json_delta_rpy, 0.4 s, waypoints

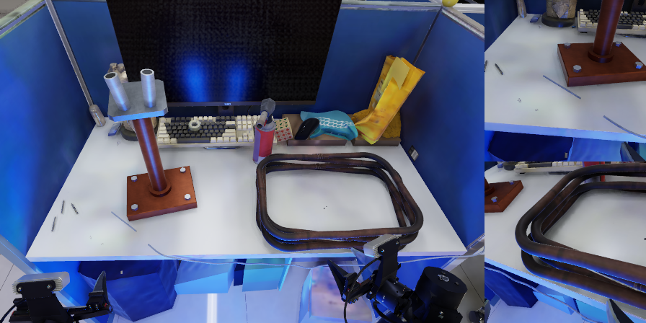R 261 -267 129, 83 46 -33, 41 -89 -20, 76. L 247 292 138, 97 -2 -25, 0 -100 5, 88. Camera -3 2 719, 69 -8 -72, -8 -100 4

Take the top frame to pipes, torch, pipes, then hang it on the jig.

{"right": {"position": {"x": 25.5, "y": -14.5, "z": -3.2}, "rotation": {"roll": -5.4, "pitch": 4.9, "yaw": 22.4}, "grip": 0.76}}
